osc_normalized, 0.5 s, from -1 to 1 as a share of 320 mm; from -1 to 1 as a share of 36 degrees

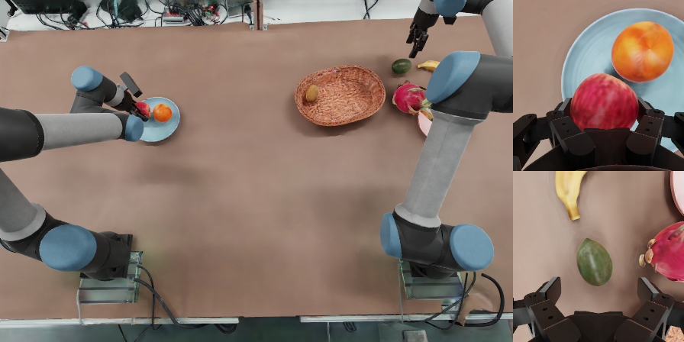R 749 -554 120, -21 3 -98, -97 15 21, 85. L 529 476 59, 21 -16 -96, -80 -60 -7, 68. Camera -101 4 1053, 36 3 -93, 0 -100 -3

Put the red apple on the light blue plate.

[0.000, 0.000, 0.000, 0.000, 0.000, 0.000, -1.00, -0.001, 0.003, -0.017, 0.000, 0.000, 0.000, 0.32]
